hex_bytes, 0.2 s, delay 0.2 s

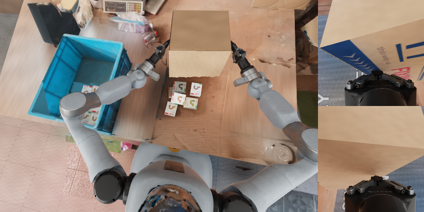R 337 776 575, -37 -6 93, -1 -100 -6, 0. L 6 785 611, 61 -4 79, 0 100 5, 0. Camera 1059, -7 96 27, 100 7 0

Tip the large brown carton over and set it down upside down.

7A87A88A77F780F802FFF7AA83A8AB7FE7EF805FF9
